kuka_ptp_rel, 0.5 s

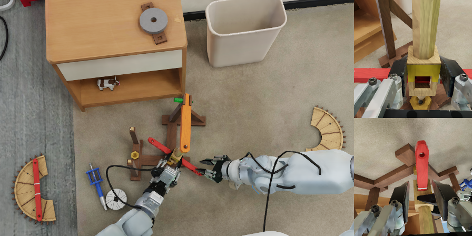R joints -6 43 -89 93 -109 -3 -9, 380 -66 109, 36 58 -73, -75 65 15, 30. L joints 52 -56 40 -77 -19 -15 -20, 433 4 111, 76 -55 -35, -64 -73 -23, 34. Camera 97 64 1443, 33 -6 -94, -18 -98 0

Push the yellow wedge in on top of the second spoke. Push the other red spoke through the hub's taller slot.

R: PTP_REL {A1 -1.45, A2 -7.41, A3 5.19, A4 2.67, A5 25.18, A6 3.12, A7 5.73}
R: GRIP(44.1)
L: PTP_REL {A1 0.95, A2 1.83, A3 0.11, A4 -2.28, A5 0.17, A6 0.06, A7 -0.75}
L: GRIP(46.9)
